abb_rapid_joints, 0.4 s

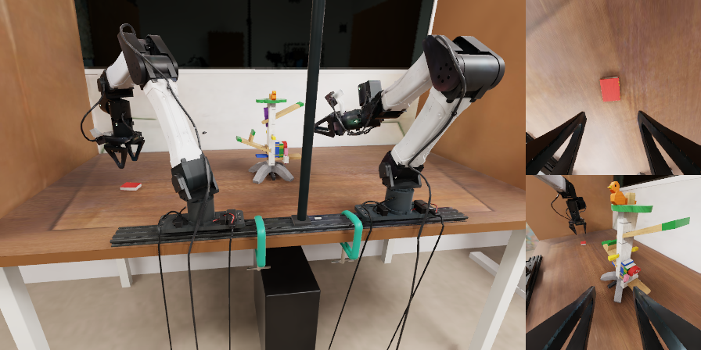R joints 2 60 25 7 -55 -24, 270 -102 204, 47 84 -25, 87 -49 1, 50. L joints 39 118 96 -64 -1 -35, 315 511 96, 3 5 -100, 96 -27 2, 69. Camera -597 174 378, 93 -11 -36, -12 -99 0
T_ROB_R: MoveAbsJ [2.4,59.6,25.1,7.3,-55.4,-24.3], vmax, fine, tool0;
T_ROB_R: g_MoveTo 49.8;
T_ROB_L: MoveAbsJ [38.8,118.4,95.9,-64.1,-1.3,-34.8], vmax, fine, tool0;
T_ROB_L: g_MoveTo 68.7;

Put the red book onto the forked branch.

T_ROB_R: g_MoveTo 50.2;
T_ROB_L: MoveAbsJ [39.8,122.2,96.7,-64.1,0.0,-36.5], vmax, fine, tool0;
T_ROB_L: g_MoveTo 69.1;
